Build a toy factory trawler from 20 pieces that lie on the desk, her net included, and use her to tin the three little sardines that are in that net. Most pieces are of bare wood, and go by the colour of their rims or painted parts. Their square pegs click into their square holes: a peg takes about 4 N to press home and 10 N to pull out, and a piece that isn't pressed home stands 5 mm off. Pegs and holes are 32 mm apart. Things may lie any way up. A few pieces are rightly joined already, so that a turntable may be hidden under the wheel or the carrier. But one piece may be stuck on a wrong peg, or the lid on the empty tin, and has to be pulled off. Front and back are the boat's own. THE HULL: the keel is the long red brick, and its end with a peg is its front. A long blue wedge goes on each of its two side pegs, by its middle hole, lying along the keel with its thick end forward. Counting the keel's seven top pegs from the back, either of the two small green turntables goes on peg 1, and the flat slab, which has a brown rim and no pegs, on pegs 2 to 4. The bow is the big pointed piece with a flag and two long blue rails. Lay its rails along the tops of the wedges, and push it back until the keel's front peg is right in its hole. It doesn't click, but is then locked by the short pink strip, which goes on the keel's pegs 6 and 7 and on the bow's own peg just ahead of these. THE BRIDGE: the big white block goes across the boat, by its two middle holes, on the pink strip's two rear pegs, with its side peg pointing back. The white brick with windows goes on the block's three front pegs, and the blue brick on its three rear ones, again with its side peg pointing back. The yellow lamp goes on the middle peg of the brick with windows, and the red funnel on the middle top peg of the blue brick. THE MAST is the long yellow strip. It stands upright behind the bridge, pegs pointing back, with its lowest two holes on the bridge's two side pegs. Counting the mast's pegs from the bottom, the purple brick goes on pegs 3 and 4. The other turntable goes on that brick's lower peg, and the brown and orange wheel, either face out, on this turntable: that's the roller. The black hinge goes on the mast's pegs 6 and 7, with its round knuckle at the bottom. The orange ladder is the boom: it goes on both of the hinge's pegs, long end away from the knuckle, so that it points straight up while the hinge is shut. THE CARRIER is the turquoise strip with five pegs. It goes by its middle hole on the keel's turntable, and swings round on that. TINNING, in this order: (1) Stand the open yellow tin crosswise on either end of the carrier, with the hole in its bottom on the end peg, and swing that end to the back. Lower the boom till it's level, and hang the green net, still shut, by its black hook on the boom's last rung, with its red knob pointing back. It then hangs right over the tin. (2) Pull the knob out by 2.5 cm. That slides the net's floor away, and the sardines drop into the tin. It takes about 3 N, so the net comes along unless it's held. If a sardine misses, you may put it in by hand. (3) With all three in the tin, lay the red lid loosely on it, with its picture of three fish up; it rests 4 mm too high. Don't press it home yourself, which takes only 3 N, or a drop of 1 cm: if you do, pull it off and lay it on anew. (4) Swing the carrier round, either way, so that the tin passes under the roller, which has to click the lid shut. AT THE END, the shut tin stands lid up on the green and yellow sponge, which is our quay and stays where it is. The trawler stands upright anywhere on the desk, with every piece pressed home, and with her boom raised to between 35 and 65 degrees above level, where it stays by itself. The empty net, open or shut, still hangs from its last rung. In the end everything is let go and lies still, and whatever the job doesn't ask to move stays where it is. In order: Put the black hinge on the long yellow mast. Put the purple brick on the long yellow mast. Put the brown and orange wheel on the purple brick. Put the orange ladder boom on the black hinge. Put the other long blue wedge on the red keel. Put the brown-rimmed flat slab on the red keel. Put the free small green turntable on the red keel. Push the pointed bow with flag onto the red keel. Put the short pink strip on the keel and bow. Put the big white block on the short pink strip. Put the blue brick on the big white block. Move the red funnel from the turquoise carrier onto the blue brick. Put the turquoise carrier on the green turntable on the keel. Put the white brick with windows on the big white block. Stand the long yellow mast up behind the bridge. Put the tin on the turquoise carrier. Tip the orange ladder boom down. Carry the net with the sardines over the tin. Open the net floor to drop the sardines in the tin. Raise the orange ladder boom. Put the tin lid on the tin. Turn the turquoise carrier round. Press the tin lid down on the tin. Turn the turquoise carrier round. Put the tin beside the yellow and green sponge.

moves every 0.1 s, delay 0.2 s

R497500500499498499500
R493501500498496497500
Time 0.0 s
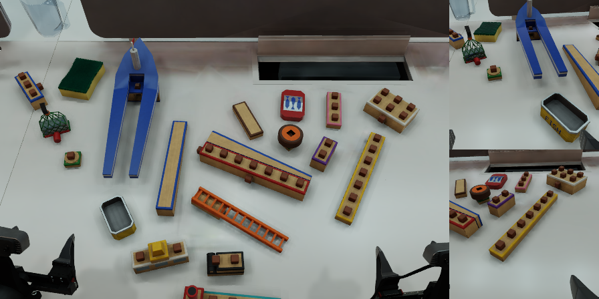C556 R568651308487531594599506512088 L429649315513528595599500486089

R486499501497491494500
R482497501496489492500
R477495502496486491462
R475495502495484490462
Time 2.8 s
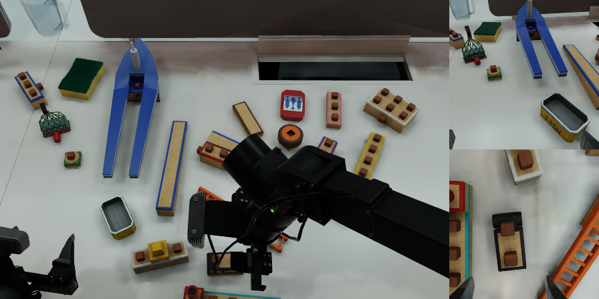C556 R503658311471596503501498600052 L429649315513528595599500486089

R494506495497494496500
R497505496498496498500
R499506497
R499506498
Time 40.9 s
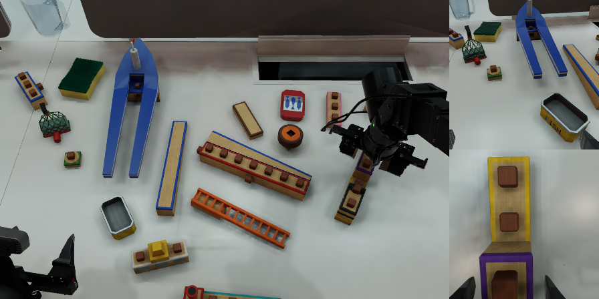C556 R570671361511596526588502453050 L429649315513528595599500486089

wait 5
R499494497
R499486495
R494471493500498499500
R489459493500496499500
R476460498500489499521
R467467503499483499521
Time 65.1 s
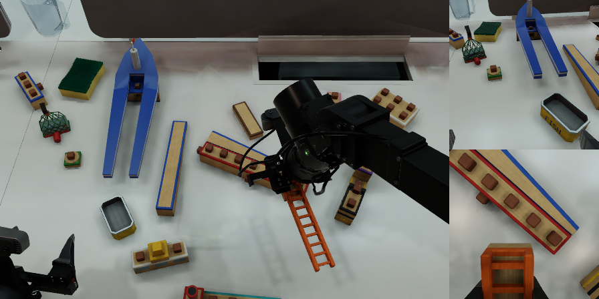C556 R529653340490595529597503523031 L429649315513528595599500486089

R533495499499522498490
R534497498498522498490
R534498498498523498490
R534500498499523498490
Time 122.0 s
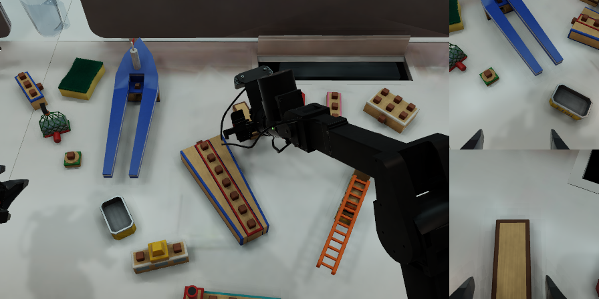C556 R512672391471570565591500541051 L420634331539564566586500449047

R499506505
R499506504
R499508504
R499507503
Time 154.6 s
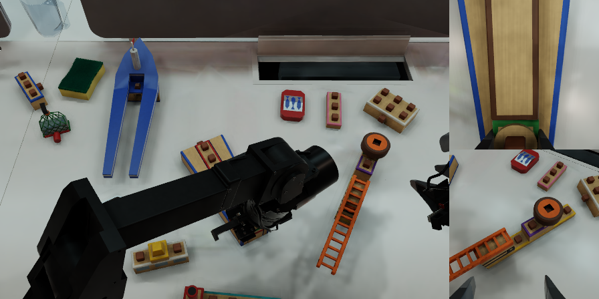C556 R575633329461565566586500551050 L510669327487596524590501545030

L499513492494500501490
L499510495496500501490
L499506497497500500490
L499503499498500500490
L500499501500500500490
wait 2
L500503500
L500503500
L500503500
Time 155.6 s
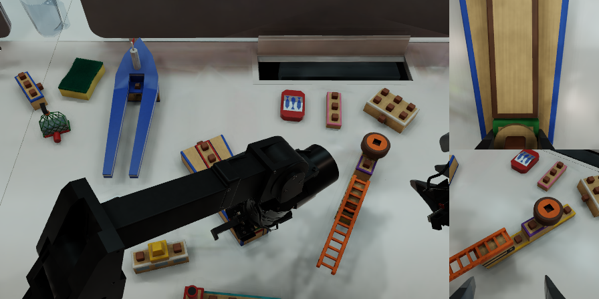C556 R575633329461565566586500551050 L510669327487596524590501544030

L500503500
L500503500
L500503500
L500503500
L500503500
L500503500
L500503500
L500502500
L500502500
L500502500
L500502500
L500502500
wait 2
L500503499498500500490
L500504498497500499490
L500507495496500500490
L500511493495500500490
L499513491494500501490
L498517489493501502490
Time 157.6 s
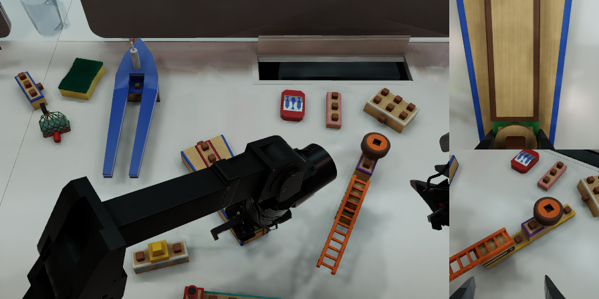C556 R575633329461565566586500551050 L510670327488597522589501545030

L499516489493501501490
L499516489493500501490
L499516489493500501490
L499515489493501501490
L500511492495501501490
L500506495497501500490
L500501498499500500490
L500497501501500500490
L500497501
L500498500
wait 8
L500499500500500500522
L500499500500500500522
L500499500500500500518
hold
hold
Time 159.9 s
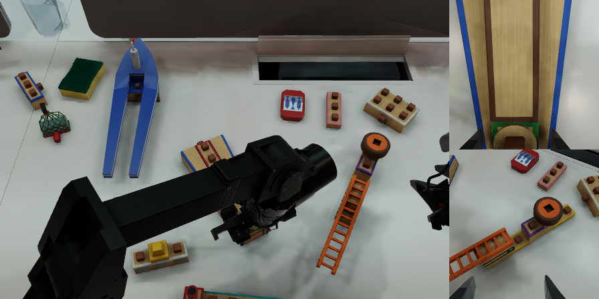C556 R575633329461565566586500551050 L510670327488597522589501545050

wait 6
L501492499
L502485497
L500475497501501500500
L498468497502503500500
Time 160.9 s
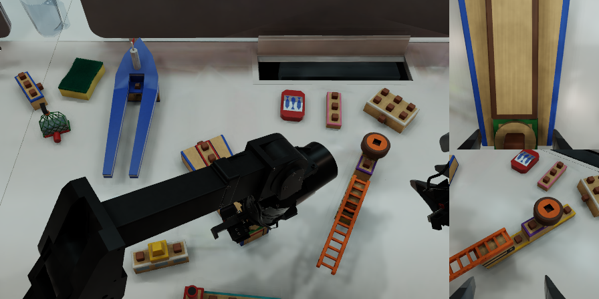C556 R575633329461565566586500551050 L510668328488597522589501545050

L487470508507507499485
L478477519511511499485
L480486523511510499491
L481490526512510498500
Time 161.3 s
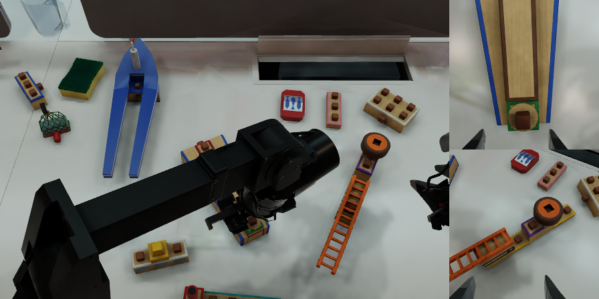C556 R575633329461565566586500551050 L506658329490595528592498538037

L479491526512512497500
L481491525511511497500
L481491528512511497500
L480493528513513498500
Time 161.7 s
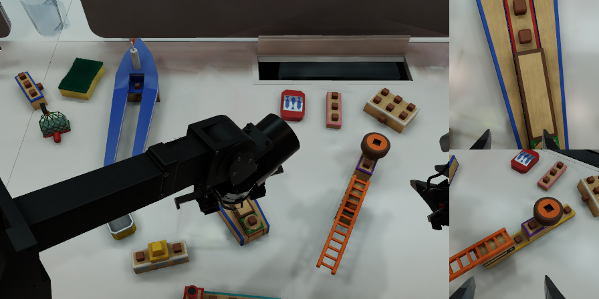C556 R575633329461565566586500551050 L497655338497591540596492527036

L482492526512511498500
L483492528512511497500
L482493528512513497500
L482493526511512497500
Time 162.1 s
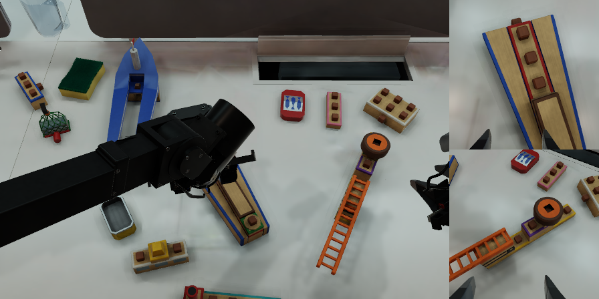C556 R575633329461565566586500551050 L488654346504586551598488513036

L483492527512512497500
L483493528513513497500
L483493527512512497500
L483492528512512497500
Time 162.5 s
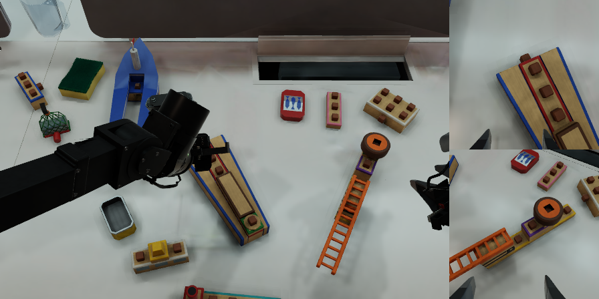C556 R575633329461565566586500551050 L480654355512580559599486500036

L483491529513513496500
L484493526512512497500
L483492527513513497500
L483491529514514497500
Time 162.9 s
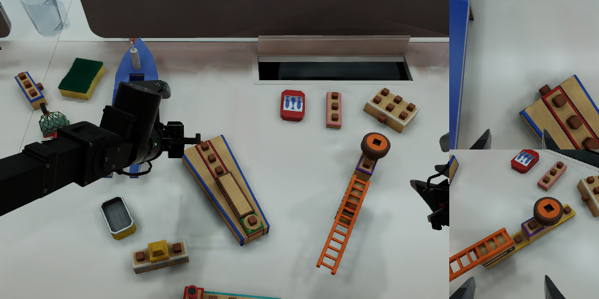C556 R575633329461565566586500551050 L470653366522571567598484485036

L484493527513513497500
L484495526513513498500
L484496527513514498500
L484495526513513498500
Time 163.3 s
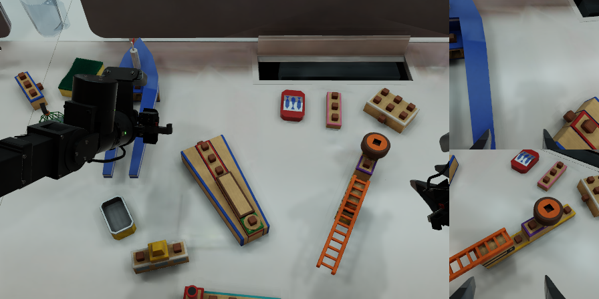C556 R575633329461565566586500551050 L462652374532563571595484472036

L485493527513513497500
L485491530515514497500
L485492528514513498500
L485493527514513498500
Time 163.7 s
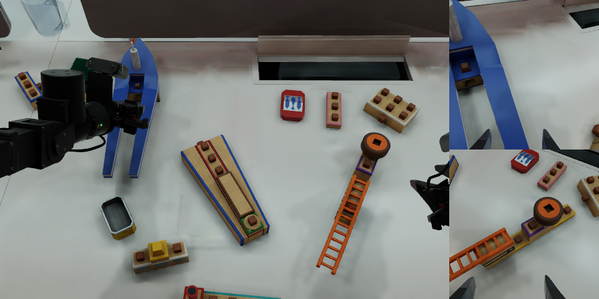C556 R575633329461565566586500551050 L453653385545552573589486456036

L486492529514515498500
L487493526513514498500
L487494526513513498500
L490493526513513498500
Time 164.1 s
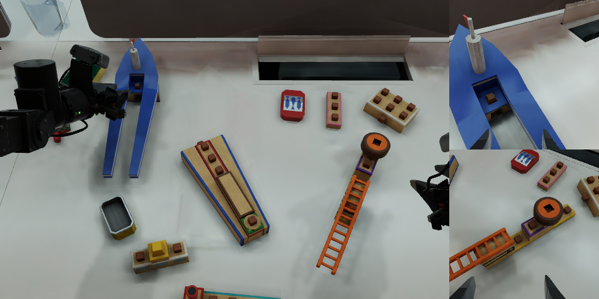C556 R575633329461565566586500551050 L445653396555542573582490443036

L491494524512512498500
L493495520511511499500
L497495516510510499500
L500496512508508499500
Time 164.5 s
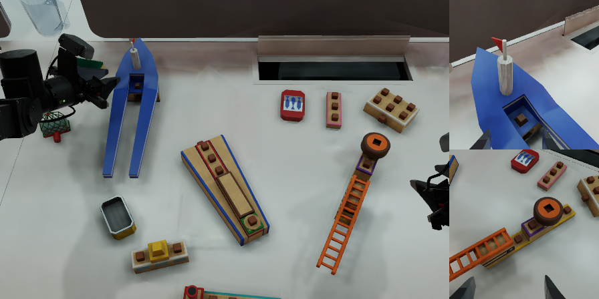C556 R575633329461565566586500551050 L441654405563533570575495434036

L501495510507507499500
L501495507506505499500
L503496505504504500500
L506496504503503500500
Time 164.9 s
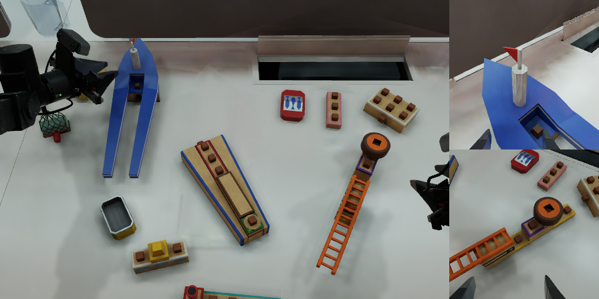C556 R575633329461565566586500551050 L439654410568528567570499429036

L508497504503503500500
L510498504502503499500
L509498502
L507495501502501499500
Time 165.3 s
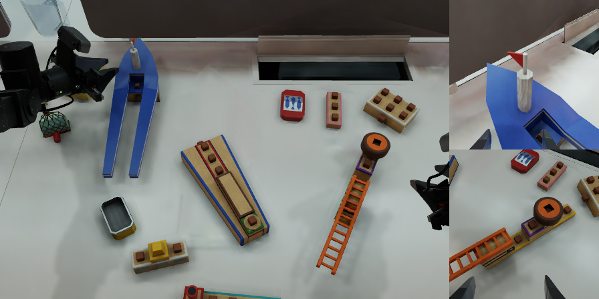C556 R575633329461565566586500551050 L440654412569527567570500428036

L505495500
L503495500
L502495500
L502494500
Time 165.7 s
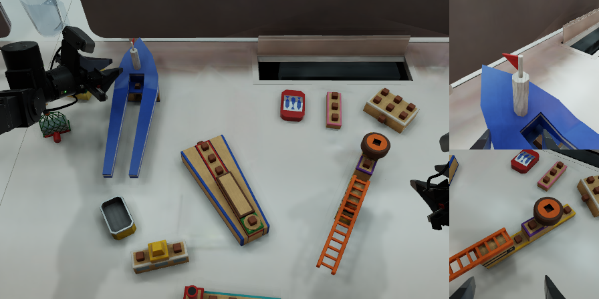C556 R575633329461565566586500551050 L442655412569527567570499428036

L502494500
L502494500
L502494500
L502494500
L502494500
L502495500
L502496500
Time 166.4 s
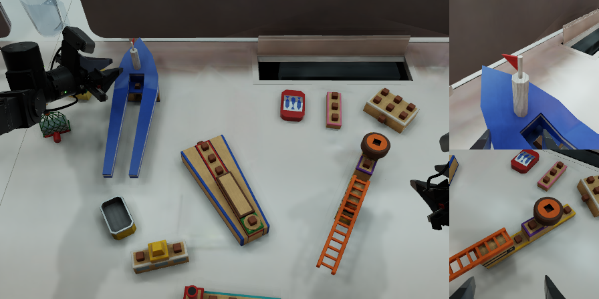C556 R575633329461565566586500551050 L442654412569526567570500428036

L502497499
L501497500
L501497500
L501496499
L501496500
L501497500
L501497500
L501496500
L501496500
L501497499
L501497500
L501496500
L501497500
L501497500
L506498504
L510501508
L515504512
L516509513500500500500
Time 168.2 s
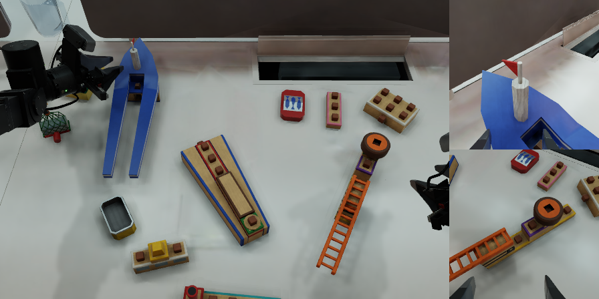C556 R575633329461565566586500551050 L443653413570525567569501428036

L513508512
L510507510
L508506508
L507506507
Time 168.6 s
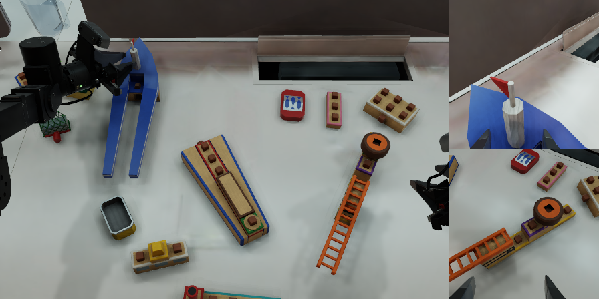C556 R575633329461565566586500551050 L449655418570524567569502427036

L506507506498499500500
L504506504
L504506504
L504505505
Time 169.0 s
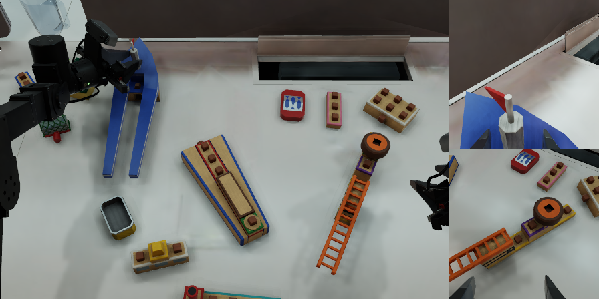C556 R575633329461565566586500551050 L451656420570525567569502428036

L503503503
L500501501500501500500
L499501501500501500464
L500501500500501500464
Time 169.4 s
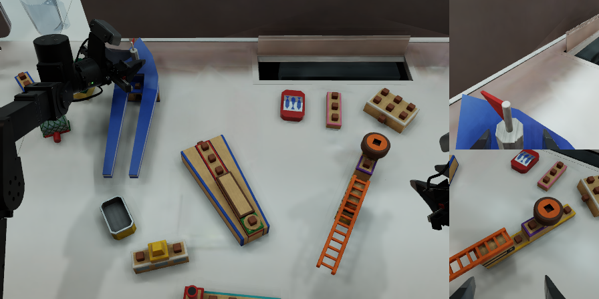C556 R575633329461565566586500551050 L452656421570525567569501428036

L500503499500501500478
L500504499499501500486
L500504499499501500486
L500504499499501500486
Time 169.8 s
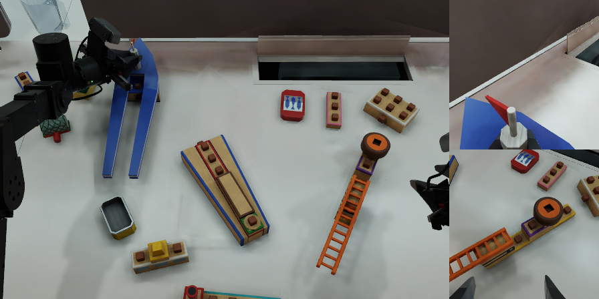C556 R575633329461565566586500551050 L452656422570525568569502428015

L500504499
L500504499
L500503499
L500503499
L500503499
L500503499
L500503499
L500503499
L500503499
L500503499
L500503499
L500503499
L500502499
L500502499
L500502499
L500502499
L500502500
L500502500
L500502500
L500502500
L500502500
L500502500
L500502500
L500502500
L500502500
L500495499
L500488499
L500472499
L500457499
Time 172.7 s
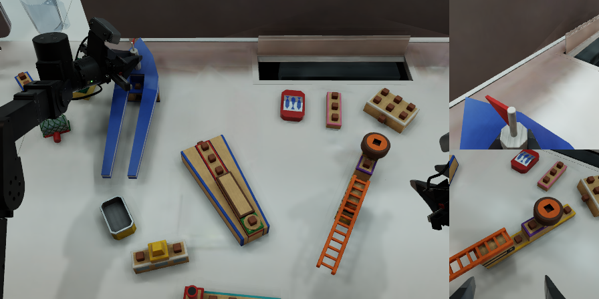C556 R575633329461565566586500551050 L452656421570525567569501427015

L512446490502493498490
L523437482507486498490
L533440479510484498490
L535449480511484498490
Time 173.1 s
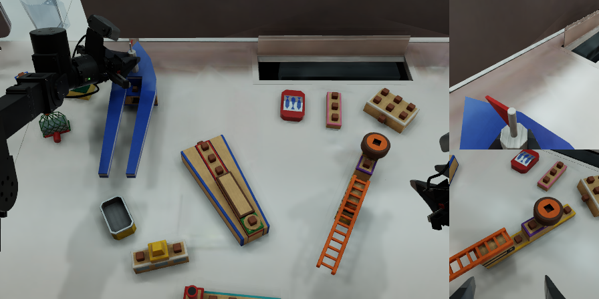C556 R575633329461565566586500551050 L453653417566533568573496431015

L524461485510485497490
L518468486510484497490
L519468485511483496490
L523467484512484496490
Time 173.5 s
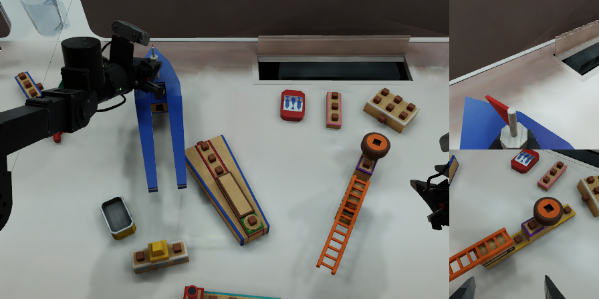C556 R575633329461565566586500551050 L466649406551535579584500446015

L526470483512486495490
L521473485512487495490
L515473488511487494490
L509468496511491494490
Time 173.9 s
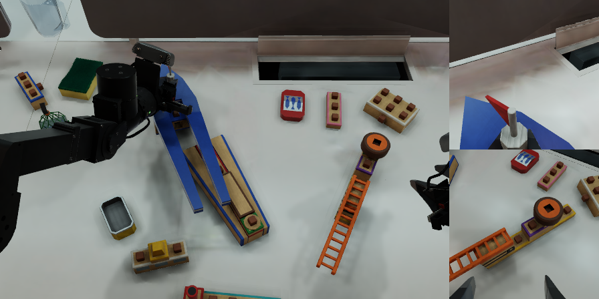C556 R575633329461565566586500551050 L475653396537536586591503459015

L506467499512493493490
L506471498512494493490
L507474497511495493490
L508477497510497494490
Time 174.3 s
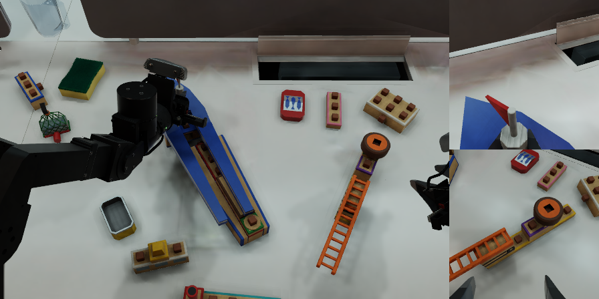C556 R575633329461565566586500551050 L477654392530534589594503467015

L507478498508497495490
L508481498507498496490
L509483497507499496490
L510485496507500496490
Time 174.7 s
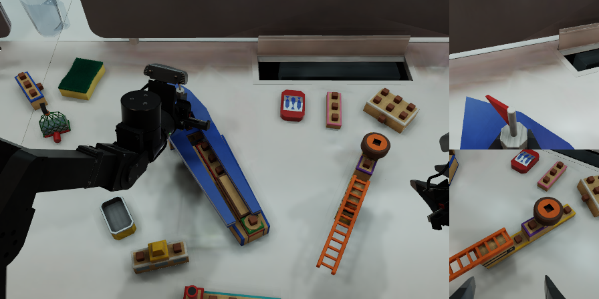C556 R575633329461565566586500551050 L478654391527531591596502471015

L511487496506501496490
L511488497505502497490
L510488499504503498490
L510489499504503499490
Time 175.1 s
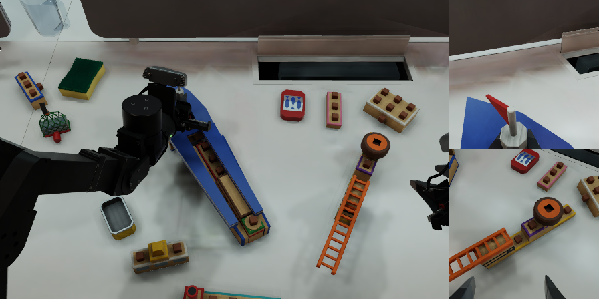C556 R575633329461565566586500551050 L477653390526528592596502472015

L510489499504503499490
L510489499504503499490
L510489499504503498490
L510489499504503498490
L510489499504503499490
L509489499503503499490
L509489499503503499490
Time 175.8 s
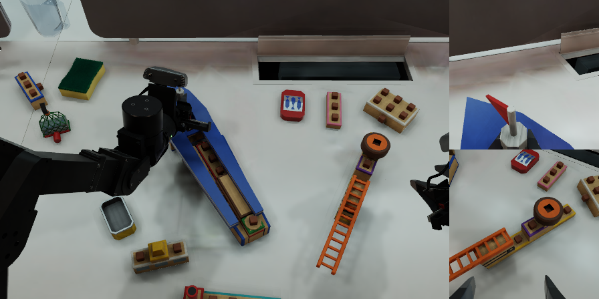C556 R575633329461565566586500551050 L478653390527528592596502472015

L509490499503503498490
L509490498503503498490
L509489498503503498490
L509489499503503498490
L509490499503502498490
L509490498503503498490
L509490498503503498490
L509490499503503498490
L509489499503503498490
L509489499503503498490
L509490498503503498490
L509490498503502498490
L509490499503503498490
L509489499503502498490
L509489498503502498490
L509490499503502498490
L509490499503502498490
L508489499503502498490
L508490499503502498490
L508490499503502498490
L508490499503502498490
L507492499503501499490
L506494499503500499490
L506491500504500499490
L505489501505499498490
L503493502504498499490
L501496502504498499490
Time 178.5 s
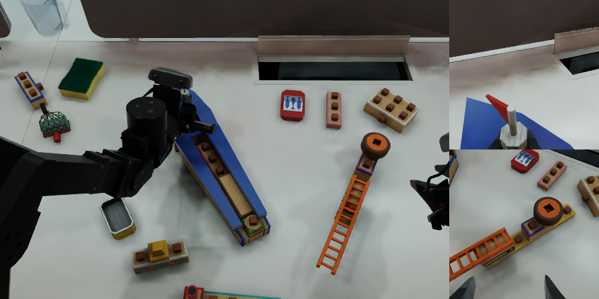C556 R575633329461565566586500551050 L480653389528527592595502470015

L498497502503498499490
L498500502502498499490
L498502502
L497503501
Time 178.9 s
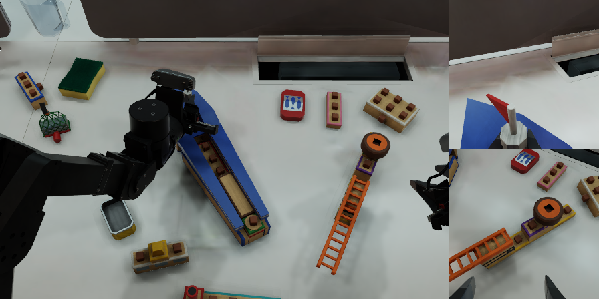C556 R575633329461565566586500551050 L481653389529525593595502470015

L497505501
L497506500
L497505500
L497505500
